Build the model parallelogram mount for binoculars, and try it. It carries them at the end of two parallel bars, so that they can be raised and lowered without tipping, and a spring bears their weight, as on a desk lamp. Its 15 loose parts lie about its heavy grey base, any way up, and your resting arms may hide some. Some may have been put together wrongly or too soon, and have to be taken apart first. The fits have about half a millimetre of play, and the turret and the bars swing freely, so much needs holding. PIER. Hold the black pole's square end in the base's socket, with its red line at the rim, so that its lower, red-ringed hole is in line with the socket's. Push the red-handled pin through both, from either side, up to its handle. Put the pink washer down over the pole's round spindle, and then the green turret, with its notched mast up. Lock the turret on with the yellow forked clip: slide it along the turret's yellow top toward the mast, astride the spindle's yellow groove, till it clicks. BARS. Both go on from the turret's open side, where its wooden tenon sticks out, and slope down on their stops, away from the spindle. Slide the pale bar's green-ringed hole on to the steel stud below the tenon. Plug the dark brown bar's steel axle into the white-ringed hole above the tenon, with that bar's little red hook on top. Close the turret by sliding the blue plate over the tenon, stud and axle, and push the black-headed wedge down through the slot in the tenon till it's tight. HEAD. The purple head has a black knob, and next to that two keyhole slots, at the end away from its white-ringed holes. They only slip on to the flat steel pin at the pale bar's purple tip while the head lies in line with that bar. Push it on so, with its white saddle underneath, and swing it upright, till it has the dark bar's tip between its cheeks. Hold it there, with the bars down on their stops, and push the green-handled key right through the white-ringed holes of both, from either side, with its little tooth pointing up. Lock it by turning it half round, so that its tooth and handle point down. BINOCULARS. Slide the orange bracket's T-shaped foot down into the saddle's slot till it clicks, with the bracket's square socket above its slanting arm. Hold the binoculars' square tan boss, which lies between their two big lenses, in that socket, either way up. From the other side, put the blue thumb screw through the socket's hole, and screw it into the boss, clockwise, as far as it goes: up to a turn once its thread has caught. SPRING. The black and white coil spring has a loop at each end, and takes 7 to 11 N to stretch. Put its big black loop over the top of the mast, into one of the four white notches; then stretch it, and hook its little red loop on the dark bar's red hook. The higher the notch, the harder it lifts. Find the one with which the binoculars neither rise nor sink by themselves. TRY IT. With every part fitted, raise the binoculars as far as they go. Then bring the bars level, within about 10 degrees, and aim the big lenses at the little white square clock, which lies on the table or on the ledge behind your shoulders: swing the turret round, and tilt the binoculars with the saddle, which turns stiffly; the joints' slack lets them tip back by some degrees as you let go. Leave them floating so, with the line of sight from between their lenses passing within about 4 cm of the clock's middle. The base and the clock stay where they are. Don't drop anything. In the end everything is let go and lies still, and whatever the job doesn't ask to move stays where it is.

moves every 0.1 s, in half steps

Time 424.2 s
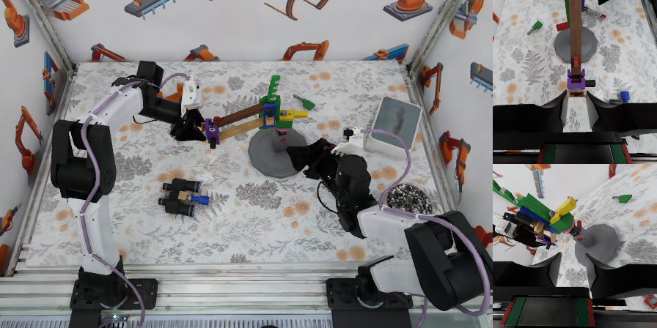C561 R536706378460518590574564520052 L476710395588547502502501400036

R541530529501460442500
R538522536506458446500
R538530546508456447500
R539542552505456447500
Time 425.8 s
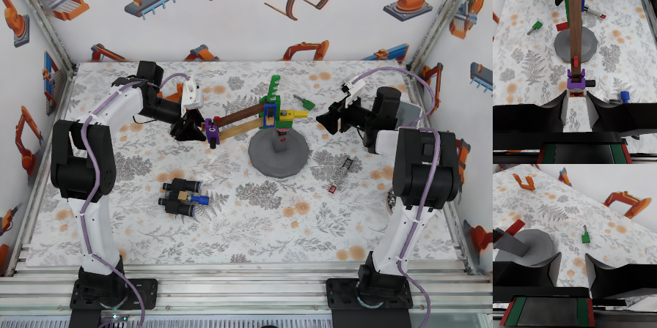C561 R559718419433528569572500570052 L476710395588547502502501400036

R504558549505478486500
R503552541502482490500
R501552530500486493500
R500554524499488494500
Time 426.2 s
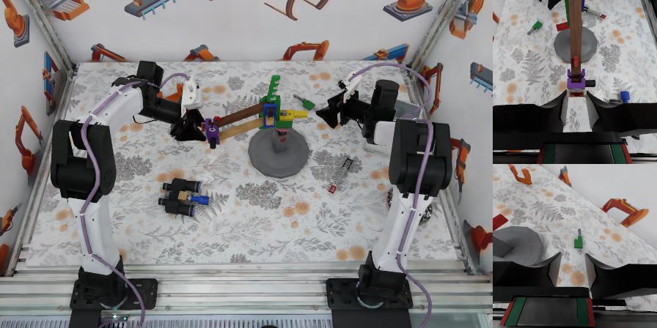C561 R559721426430527566567492574052 L476710395588547502502501400036

R499552519496490495500
R501548520496490495500
R501544520495492497500
R500548517495492497500
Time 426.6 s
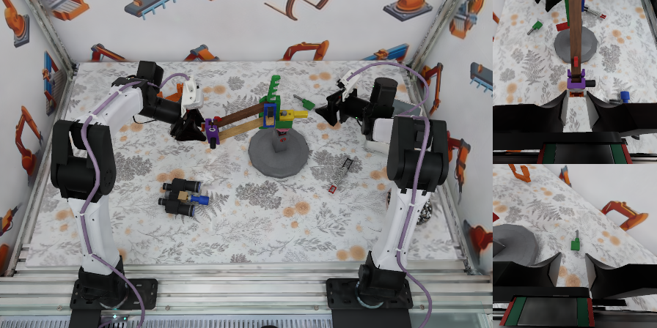C561 R559722429429526565564489576052 L476710395588547502502501400036

R500552514494492498500
R500554510492492497500
R500548507492494497500
R500542503491496499500
